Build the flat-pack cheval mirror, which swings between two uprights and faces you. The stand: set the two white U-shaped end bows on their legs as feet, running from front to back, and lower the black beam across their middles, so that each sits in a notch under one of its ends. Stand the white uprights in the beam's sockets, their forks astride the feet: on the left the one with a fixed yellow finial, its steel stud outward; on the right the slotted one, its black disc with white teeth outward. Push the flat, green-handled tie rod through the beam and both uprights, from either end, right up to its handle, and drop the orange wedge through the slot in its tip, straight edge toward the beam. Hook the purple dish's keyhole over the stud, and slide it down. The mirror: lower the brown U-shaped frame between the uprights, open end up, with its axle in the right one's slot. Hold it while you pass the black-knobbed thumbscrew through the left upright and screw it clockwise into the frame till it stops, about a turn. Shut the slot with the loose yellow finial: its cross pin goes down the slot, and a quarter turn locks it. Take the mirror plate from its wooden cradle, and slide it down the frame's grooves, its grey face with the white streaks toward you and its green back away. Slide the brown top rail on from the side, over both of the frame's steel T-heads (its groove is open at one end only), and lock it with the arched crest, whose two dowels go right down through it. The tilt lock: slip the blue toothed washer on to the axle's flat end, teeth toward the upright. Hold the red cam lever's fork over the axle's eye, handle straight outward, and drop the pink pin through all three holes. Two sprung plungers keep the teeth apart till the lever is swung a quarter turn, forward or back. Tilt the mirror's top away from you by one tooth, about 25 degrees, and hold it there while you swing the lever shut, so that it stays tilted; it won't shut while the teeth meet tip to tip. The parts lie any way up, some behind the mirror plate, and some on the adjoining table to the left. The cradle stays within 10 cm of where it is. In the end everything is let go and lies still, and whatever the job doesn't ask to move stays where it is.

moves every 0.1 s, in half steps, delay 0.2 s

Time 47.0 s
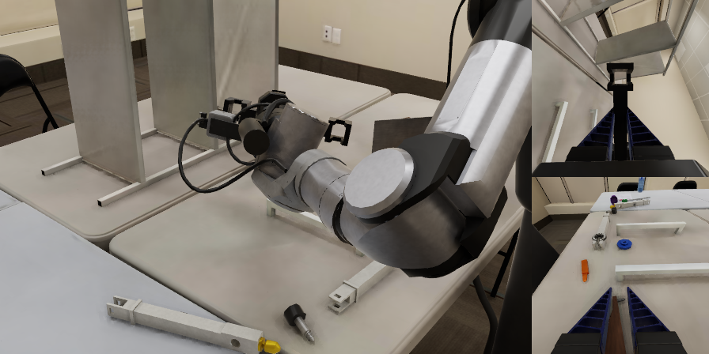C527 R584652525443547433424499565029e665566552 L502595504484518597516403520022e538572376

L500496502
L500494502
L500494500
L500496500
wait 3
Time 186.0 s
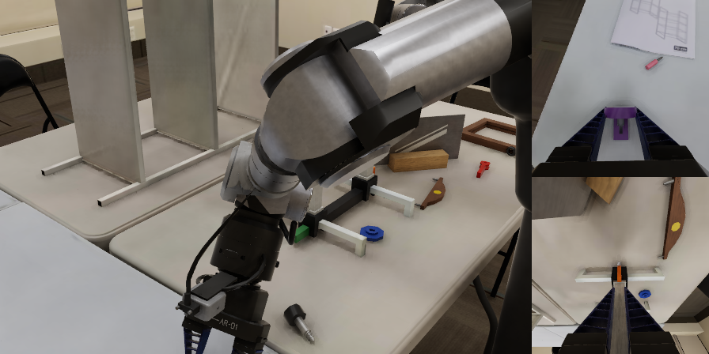C527 R564634545485598484576501435019e633533565 L482653394470579447413499549052e517549385

L504502496500500498460
L504502496
L504502498
hold
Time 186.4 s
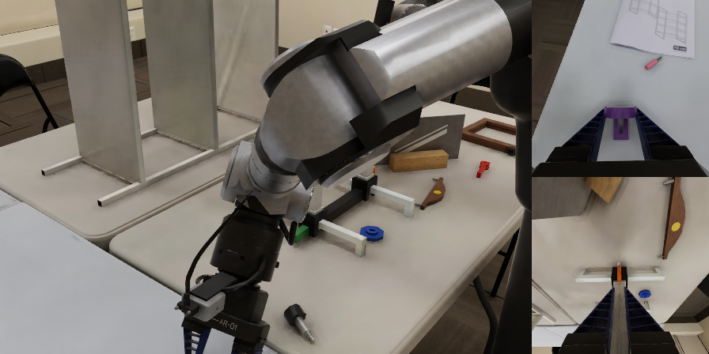C527 R564634545485598484576501435019e633533565 L482653394469579447413499549052e517549385

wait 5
L502460498
L502420498
L493400505
L495404509
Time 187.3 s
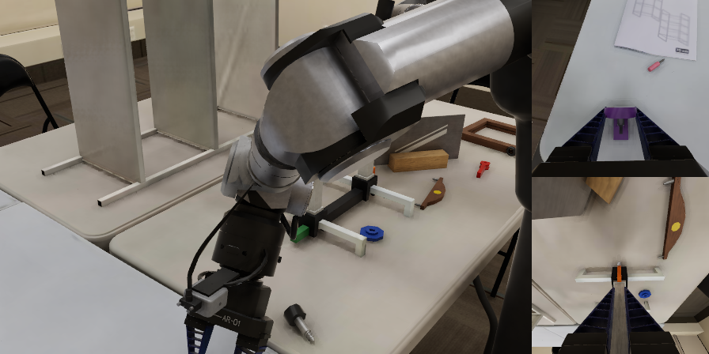C527 R564634545485598484576501435019e633533565 L483648392471579447412501548052e517545384

L495404507
L495402507
L495402507
L493402505
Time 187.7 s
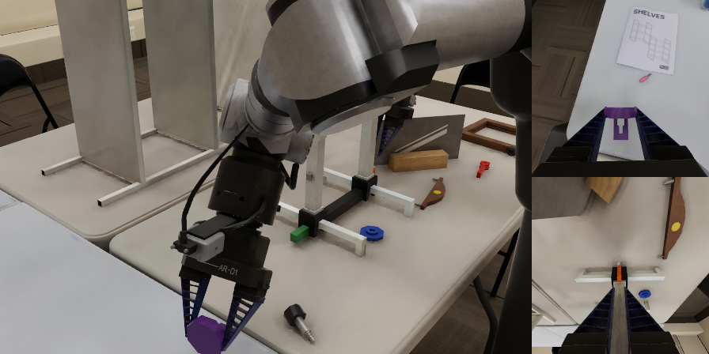C527 R564634545485598484576501435019e633533565 L483628392471580447412501548052e517531379

L495442505
L495480505
hold
L496498500
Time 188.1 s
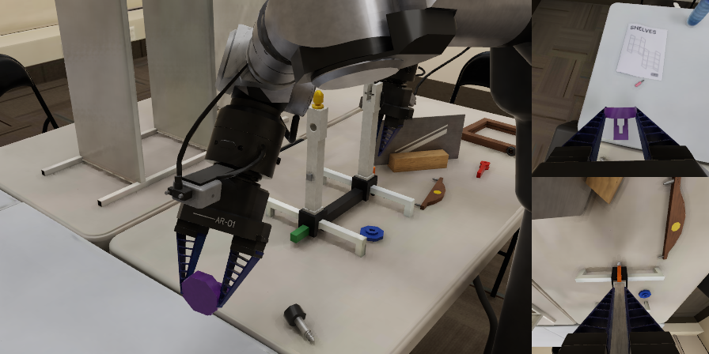C527 R564634545485598484576501435019e633533565 L482614393470580447413500549052e519521376

L496496500
L496496500
L496496500
L496496500
L496496500
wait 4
L501506510502502498490e496508502
L502520536507504491490e491522509
L510542569514506480490e484544520
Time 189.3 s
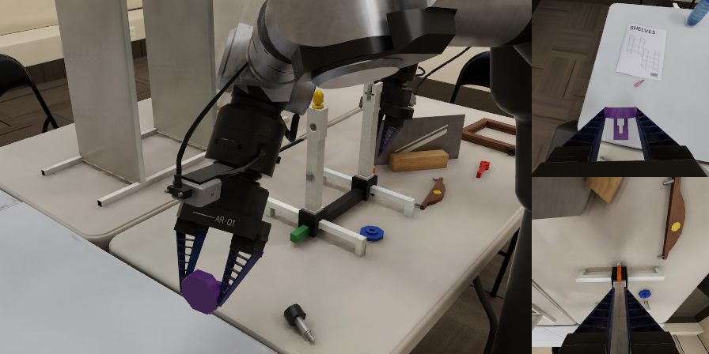C527 R564634545485598484576501435019e633533565 L482613394470580448413500549052e519522377

L518558603523508471490e481562528
L530566631532510464490e484576534
L544568654541510459490e489588540
L561562672549510454490e497598545
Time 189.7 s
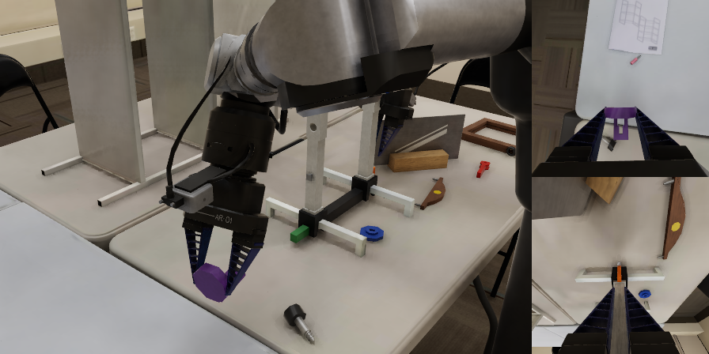C527 R564634545485598484576501435019e633533565 L484621407479588457416506554052e516529380

L573552679556508449490e506604548
L580536680562504448490e518606550
L578518670564498448490e528602551
L575502658565494450490e536594550
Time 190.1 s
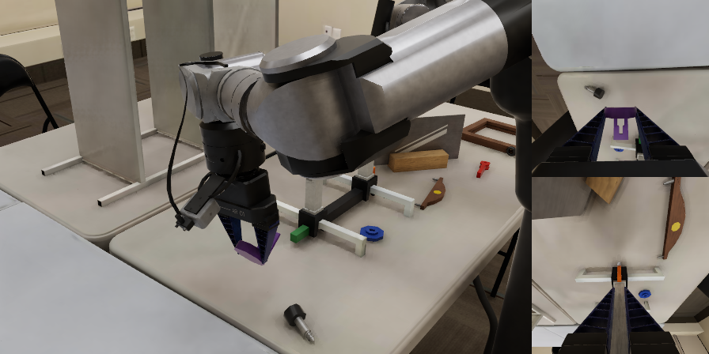C527 R564634545485598484576501435019e633533565 L497633444509599492426512566052e515549390

L563492638561490455490e542582545
L550486613556486461490e543570539
L536486584547484468490e540556530
L525490557533488476490e531540523
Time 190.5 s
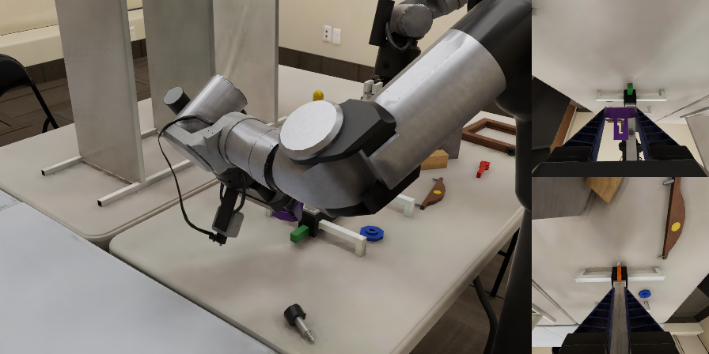C527 R564634545485598484576501435019e633533565 L514633481544579542428503570052e523570401

L512494533518492486490e518522516
L505498511507496493490e509510505
hold
L504502500
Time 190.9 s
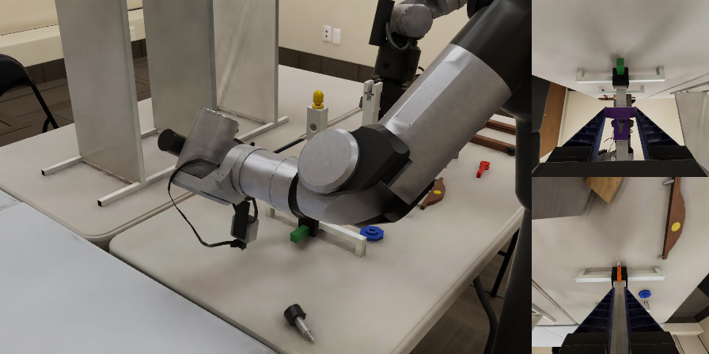C527 R564634545485598484576501435019e633533565 L518631492551562560424499565052e528577405

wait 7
L500500504498498500490
L503498508
L505498507498500502490
L503500506
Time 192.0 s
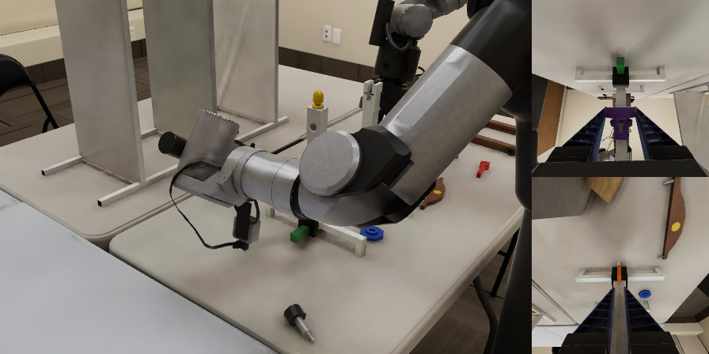C527 R564634545485598484576501435019e633533565 L519631492551561561423500564052e529578405

hold
hold
hold
hold
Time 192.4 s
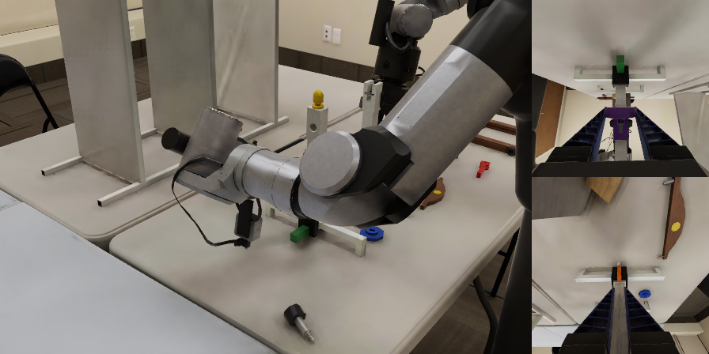C527 R564634545485598484576501435019e633533565 L519630493550562561423500564052e529578405

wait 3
L500500500500502502490
L502500504
L505500505
L505500505
L507500505
L507498507
L507498505
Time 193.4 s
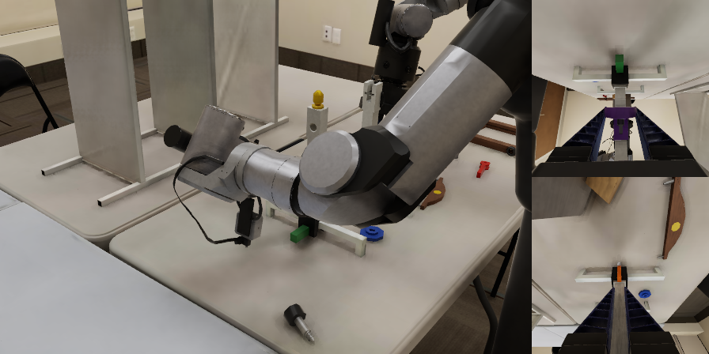C527 R564634545485598484576501435019e633533565 L520631494550562560424499564052e529578406

L504500504
L504502504
L504502502
hold
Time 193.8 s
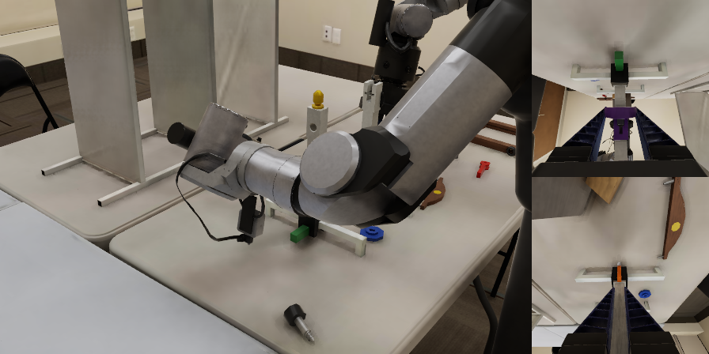C527 R564634545485598484576501435019e633533565 L521630495550562560424499564052e529578406

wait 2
L500504500
L500508498
L500512498
L500508500
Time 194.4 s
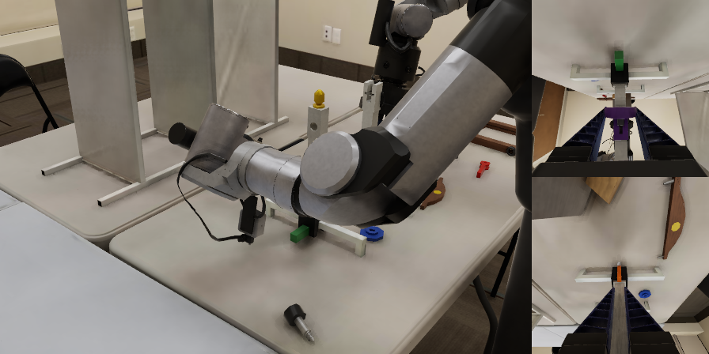C527 R564634545485598484576501435019e633533565 L521631496550562560424499565052e529578407

L500508500
L498508498
L498510498
L500506500
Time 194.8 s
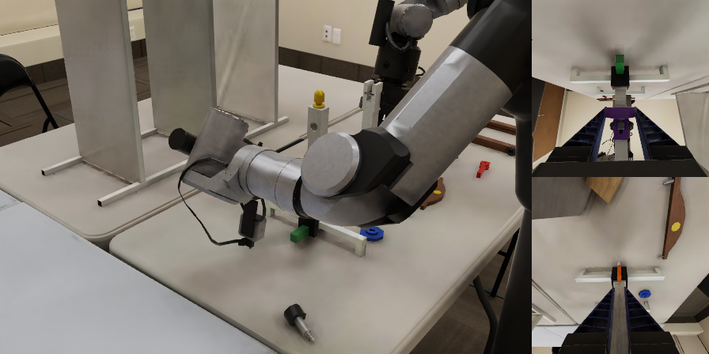C527 R564634545485598484576501435019e633533565 L521633495550562560424499565052e529579407

L500506500
L500506500
L500508500
L498508500
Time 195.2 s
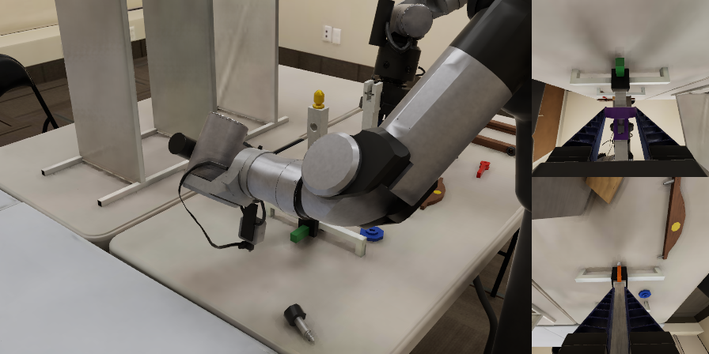C527 R564634545485598484576501435019e633533565 L521634495550562560424499565052e530579407

L498504500
L500500500
hold
hold
